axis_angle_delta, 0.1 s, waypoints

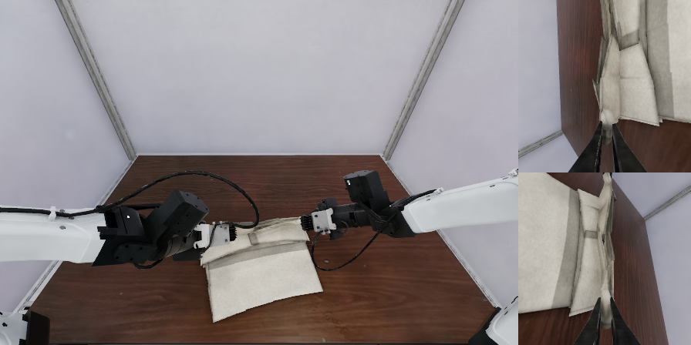R 307 -121 83, 32 76 -56, 77 14 62, 11. L 260 150 97, 65 -21 -73, -76 -8 -65, 12. Camera -79 6 575, 77 0 -63, 0 -100 0

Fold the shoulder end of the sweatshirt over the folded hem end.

right position: 0.2 0.6 1.0; rotation: 0.72 -0.38 0.57 2.0; gripper: 0.0
left position: 0.3 0.0 0.3; rotation: -0.63 -0.68 0.39 1.3; gripper: 0.0
